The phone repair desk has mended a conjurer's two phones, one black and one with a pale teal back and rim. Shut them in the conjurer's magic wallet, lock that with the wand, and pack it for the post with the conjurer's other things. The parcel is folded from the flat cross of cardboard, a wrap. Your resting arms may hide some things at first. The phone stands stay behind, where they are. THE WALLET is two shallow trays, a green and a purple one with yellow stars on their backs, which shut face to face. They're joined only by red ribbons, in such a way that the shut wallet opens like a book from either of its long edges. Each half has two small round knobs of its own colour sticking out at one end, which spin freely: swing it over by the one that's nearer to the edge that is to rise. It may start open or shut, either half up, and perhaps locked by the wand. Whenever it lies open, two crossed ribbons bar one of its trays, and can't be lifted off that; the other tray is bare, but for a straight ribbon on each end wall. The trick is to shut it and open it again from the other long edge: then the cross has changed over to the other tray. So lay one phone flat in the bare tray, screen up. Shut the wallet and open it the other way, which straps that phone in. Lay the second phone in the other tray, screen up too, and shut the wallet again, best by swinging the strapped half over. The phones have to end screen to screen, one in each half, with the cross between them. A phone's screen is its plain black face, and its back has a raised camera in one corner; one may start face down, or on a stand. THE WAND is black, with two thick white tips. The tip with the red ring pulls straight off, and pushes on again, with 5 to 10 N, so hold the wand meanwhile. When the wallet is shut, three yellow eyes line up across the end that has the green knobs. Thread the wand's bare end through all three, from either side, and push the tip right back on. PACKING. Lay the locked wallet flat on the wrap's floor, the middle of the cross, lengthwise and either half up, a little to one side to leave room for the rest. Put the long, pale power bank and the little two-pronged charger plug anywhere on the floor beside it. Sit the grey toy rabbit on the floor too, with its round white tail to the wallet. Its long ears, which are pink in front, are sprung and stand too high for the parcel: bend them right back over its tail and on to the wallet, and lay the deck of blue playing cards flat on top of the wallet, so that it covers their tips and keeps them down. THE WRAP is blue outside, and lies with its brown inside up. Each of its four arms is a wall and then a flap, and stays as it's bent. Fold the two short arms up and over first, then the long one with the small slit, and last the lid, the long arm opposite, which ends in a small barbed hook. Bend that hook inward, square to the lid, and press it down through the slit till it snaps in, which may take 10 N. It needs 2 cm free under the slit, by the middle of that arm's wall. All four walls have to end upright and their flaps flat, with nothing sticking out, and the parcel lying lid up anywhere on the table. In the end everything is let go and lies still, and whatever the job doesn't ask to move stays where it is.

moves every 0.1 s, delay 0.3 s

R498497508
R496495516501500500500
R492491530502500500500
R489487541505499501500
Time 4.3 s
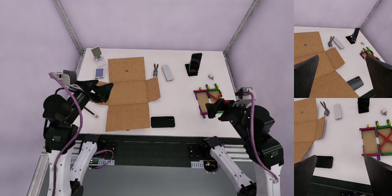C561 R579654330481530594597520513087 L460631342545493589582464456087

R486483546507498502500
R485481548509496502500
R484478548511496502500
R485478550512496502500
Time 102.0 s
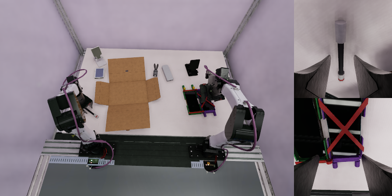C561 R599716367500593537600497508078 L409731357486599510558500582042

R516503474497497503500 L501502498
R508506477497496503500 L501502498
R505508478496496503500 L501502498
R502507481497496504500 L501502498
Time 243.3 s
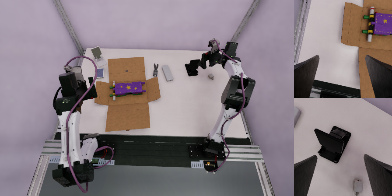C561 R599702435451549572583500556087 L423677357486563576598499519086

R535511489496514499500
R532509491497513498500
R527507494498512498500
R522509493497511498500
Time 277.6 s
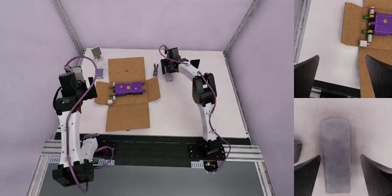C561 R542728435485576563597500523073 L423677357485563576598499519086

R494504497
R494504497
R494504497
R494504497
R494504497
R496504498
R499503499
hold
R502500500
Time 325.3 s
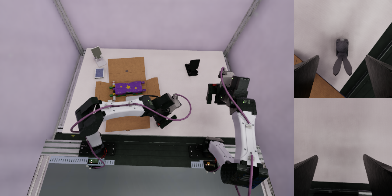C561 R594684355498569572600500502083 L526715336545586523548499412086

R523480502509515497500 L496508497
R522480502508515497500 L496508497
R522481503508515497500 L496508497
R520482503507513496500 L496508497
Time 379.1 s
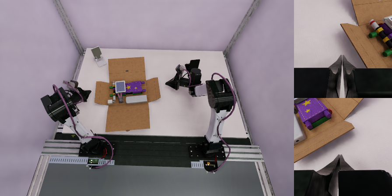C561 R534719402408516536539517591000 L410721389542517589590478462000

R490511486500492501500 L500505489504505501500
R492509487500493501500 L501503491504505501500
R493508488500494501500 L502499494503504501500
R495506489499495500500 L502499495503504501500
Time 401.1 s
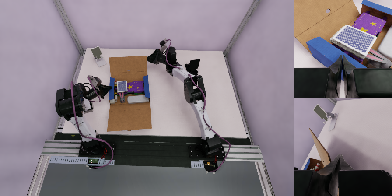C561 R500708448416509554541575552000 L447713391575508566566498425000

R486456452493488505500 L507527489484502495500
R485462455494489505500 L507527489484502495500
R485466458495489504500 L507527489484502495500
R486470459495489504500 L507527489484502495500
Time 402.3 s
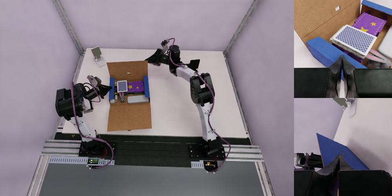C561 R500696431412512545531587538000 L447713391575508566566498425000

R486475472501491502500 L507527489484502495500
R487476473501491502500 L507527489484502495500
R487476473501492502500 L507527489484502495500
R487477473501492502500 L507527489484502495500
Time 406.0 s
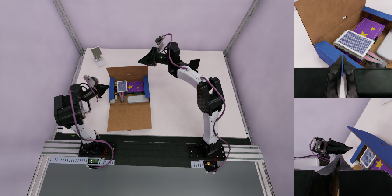C561 R491670405406507533523585548000 L444704388571505570570505429000

R506507487501508491500 L496479520491496498500
R505506485503508491500 L499478523489496497500
R504504476503508490500 L499468531489496498500
R504501482504507491500 L498472525493496499500
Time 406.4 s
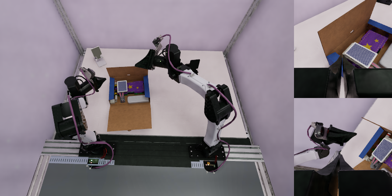C561 R488662392406508532525581553000 L442692392568506573573505432000

R505499481505507492500 L500476525491496499500
R507502482506508491500 L502481526488495498500
R507507477506508489500 L504474534487495498500
R506509484504507490500 L502479528490496499500
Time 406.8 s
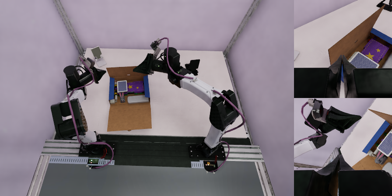C561 R486658381406510533528578556000 L442684400567510574574500433000

R508507482506507490500 L503487528486494499500
R511510482507508489500 L506492528483494500500
R511514475507508487500 L510486536482493500500
R509513483506507489500 L508489527486495500500
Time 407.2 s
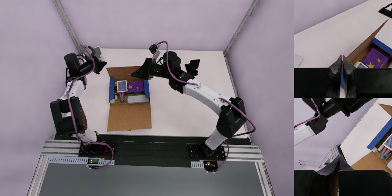C561 R485655371406512533531573561000 L444675408565513575576497435000

R511512484507507489500 L510494522485494502500
R515517485508508487500 L512500520482493503500
R516522477509508485500 L517495526481492504500
R513519484507507487500 L514496519486494504500
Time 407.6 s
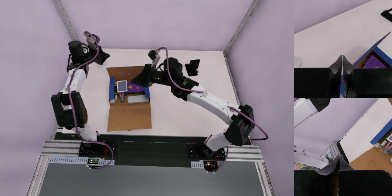C561 R485651358407513534533566567000 L449669417562523575578489438000

R516519485509506487500 L514504511485494505500
R519522488511508486500 L514512506483493506500
R521529481512508484500 L518511510482493508500
R523530474514506483500 L522516506482493509500
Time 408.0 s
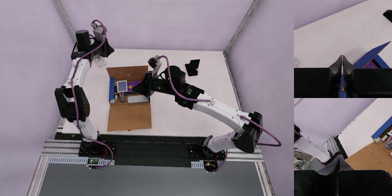C561 R487651346407515534536558573000 L456667424558534574581485443000

R526529475516506483500 L522524499481494510500
R527531484516508483500 L516529494481494510500
R528537488517508482500 L510535493482494510500
R528541490518508481500 L507539493484495510500
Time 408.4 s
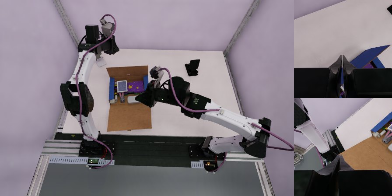C561 R491653334408518534539547579000 L463669427552548570584483449000

R527542494517508482500 L503537493487495509500
R527544496518508481500 L501531495490496507500
R527546498519508481500 L499526497493497505500
R524544502518508482500 L498522498494498503500
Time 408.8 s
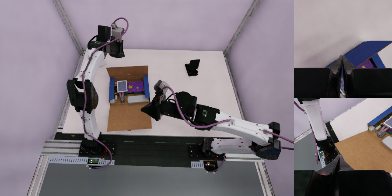C561 R498657322409520536540531586000 L469679424545564562587483454000

R524548503519507482500 L498519499495498502500
R523549505520507482500 L498514500496499501500
R520546506519507484500 L499512500497499501500
R515545506519507485500 L499510500497500501500
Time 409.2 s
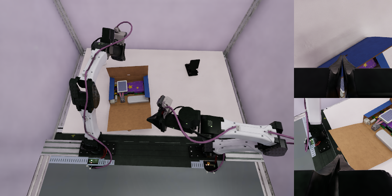C561 R504666315410524537541513590000 L469684423540569560589485457000

R511544508520507487500 L499510500497500500500
R509543509520507488500 L499509500
R503545509519506489500 L500509500
R497542510518507491500 L500509500
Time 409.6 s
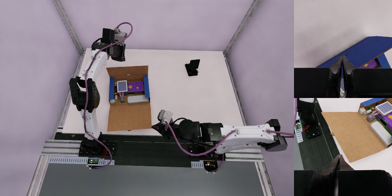C561 R509677311412529538539497592000 L469685423539570560589486458000

R491542509517507492500 L500509500
R489540508514507493500 L499509500
R490533510512507495500 L499509500
R491524512510507498500 L500508500
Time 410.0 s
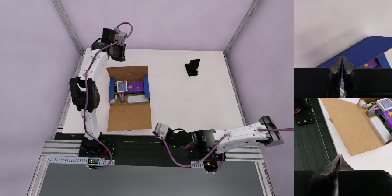C561 R509692308414532541535478591000 L469685423539570560589486458000

R493519512509507499500 L501508500
R496517511508507498500 L501507500
R498514511507507498500 L500507500
R500514512506507498500 L500506500
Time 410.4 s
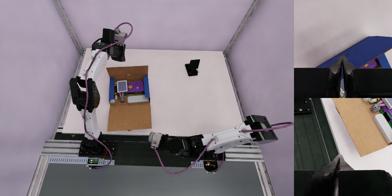C561 R505703306416533543533468589000 L469686423539570559589486458000

R503515513506507497500 L500506500
R504517513506507496500 L501506500
R504518513506506495500 L501506500
R504518513506506495500 L501506500
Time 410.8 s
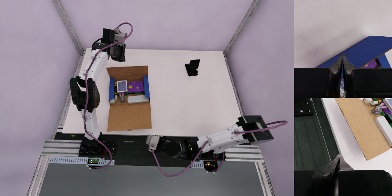C561 R503705305415530544534467588000 L469686423539570559589485458000

R505517513506506495500 L500506500
R506514513506506495500 L500506500
R507511513505507495500 L500505500
R508510514505507495500 L501504499
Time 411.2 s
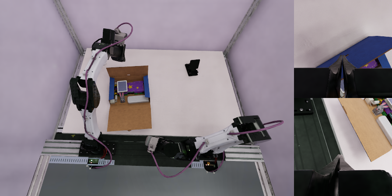C561 R502708305415530544533466588000 L469686423539570559589485458000

R508510514505507495500 L501503499
R508510514505507495500 L501503499
R508511514505506495500 L500503499
R507510514505506495500 L500503499
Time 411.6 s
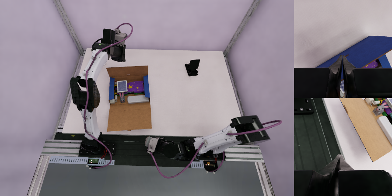C561 R502708304415530544533465588000 L469687423539571559589485458000

R508511514505506495500 L501503499
R508511514505506495500 L501503499
R508511514505506495500 L501503499
R508512514505507494500 L501503499
R508512514504507494500 L501502499
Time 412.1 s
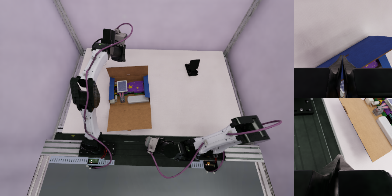C561 R502708304415529544534465588000 L469687423539571559589485458000

R508512514504507494500 L501502499
R508512514505506494500 L501502499
R508512514505506494500 L501502499
R508512514505506494500 L501502499
R508512514504506494500 L501502499
R508512514504506494500 L501501499
R507511513504506495500
R507510512504506495500
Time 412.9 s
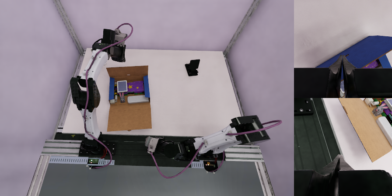C561 R502708305415529544534465587000 L469687423539571558589485458000

R507510512504505495500 L502501499
R507509512503505495500
R507509512503505496500
R507509511503505496500
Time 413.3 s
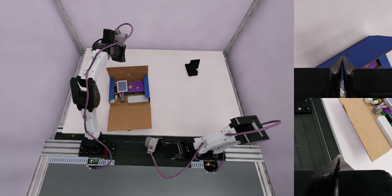C561 R502709305416529545534464587000 L469687423539571558589485458000

R507509510503505496500
R506508511503505496500
R506508511503505496500
R506508511503505496500
R506508511503505496500
R506508511503505496500 L501502503
R506508511503505496500 L501505505
R506507509503504496500 L504509509499500501500
R505506507502503497500 L507511512499501501500
R504504505502502498500 L508507506499501501500
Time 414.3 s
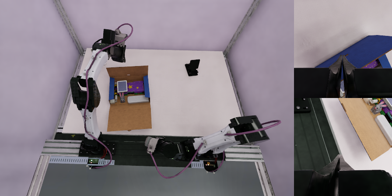C561 R502709305416530546535463586000 L469688423540571558589484458000

R503504504 L509500500500502500500
R503504503 L507491489501502500500
R502502503 L505488481501502500500
R501502503 L503490470500502501500
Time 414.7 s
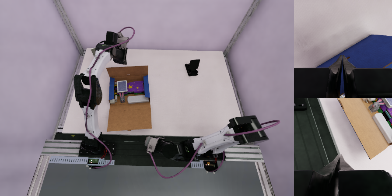C561 R503710307418530549536461585000 L471696424540575553589483458000

R501501502 L504485463500502501500
R501501502 L505485460500503501500
R501501502 L505489459500503501500
R501501502 L504499460498503502500
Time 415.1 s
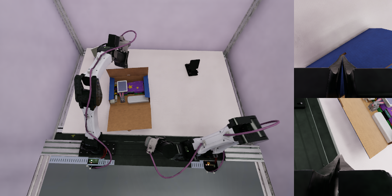C561 R503711307418531549536460584000 L472699418540578548588481457000

R501501502 L503507461496503502500
R501501502 L503512468495502503500
R501501502 L502518469493502503500
R501501502 L501512477494502503500
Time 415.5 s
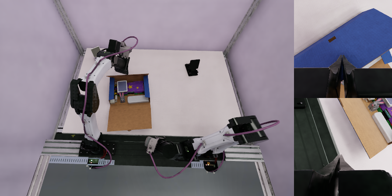C561 R503711307418531549536460584000 L474700406541580544587480455000

R501501502 L500512481494501503500
L500511484495501503500
L499511484495501503500
L499516484493501503500
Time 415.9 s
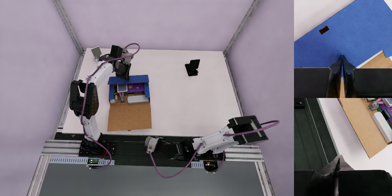C561 R503711307419531549536460584000 L475706399540583538586479454000

L498515487494501503500
L498516488493500503500
L498517488493500503500
L498520488493500504500
